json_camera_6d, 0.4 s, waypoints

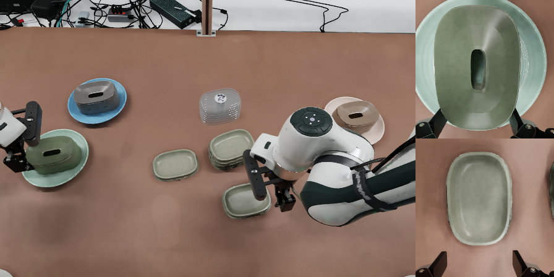R 186 149 805, -1 51 86, -22 -84 50, 88. L -519 53 833, -1 51 86, 22 84 -50, 83. Camera 802, 1 -51 -86
{"right": {"position": [0.186, 0.149, 0.805], "rotation": [-0.976, 0.183, -0.117, -0.217, -0.840, 0.497], "gripper": 0.088}, "left": {"position": [-0.519, 0.053, 0.833], "rotation": [0.975, -0.189, 0.119, 0.224, 0.837, -0.499], "gripper": 0.083}}

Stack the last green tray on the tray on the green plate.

{"right": {"position": [0.186, 0.149, 0.805], "rotation": [-0.976, 0.183, -0.117, -0.217, -0.840, 0.497], "gripper": 0.088}, "left": {"position": [-0.521, 0.050, 0.831], "rotation": [0.974, -0.191, 0.121, 0.226, 0.838, -0.498], "gripper": 0.070}}
